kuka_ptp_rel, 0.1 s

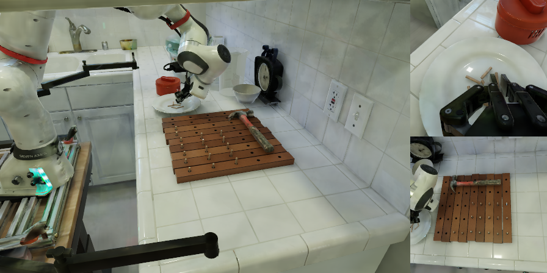R joints 2 27 14 -113 40 116 46, 480 291 30, -40 59 -70, 83 56 -1, 15. Camera 344 -796 500, 19 83 -52, 97 -23 0

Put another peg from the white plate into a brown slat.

GRIP(14.4)
